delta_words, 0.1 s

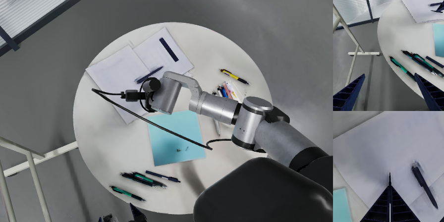R -75 1081 404, -35 89 28, -3 -31 95, 4. L -164 1007 -28, -34 61 72, 91 1 42, 103. Camera 1108, 0 95 30, 100 0 0

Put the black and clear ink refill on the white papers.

R left 1 up 1 tipaway 0 close 4
